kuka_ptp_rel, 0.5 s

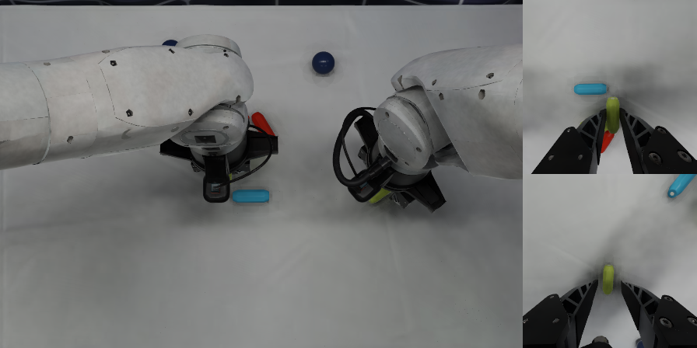R joints 26 -72 -70 -96 39 2 31, 398 -175 40, 0 0 -100, 79 61 0, 36. L joints -9 -75 42 -83 5 -23 -47, 421 52 36, 0 0 -100, -1 100 0, 18. Camera 148 -4 847, 31 1 -95, 0 -100 -1

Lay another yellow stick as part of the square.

R: PTP_REL {A1 -2.83, A2 0.97, A3 1.45, A4 1.14, A5 -0.31, A6 2.62, A7 -0.26}
L: PTP_REL {A1 1.69, A2 -0.67, A3 0.44, A4 1.42, A5 1.03, A6 0.33, A7 1.02}
L: GRIP(3.0)
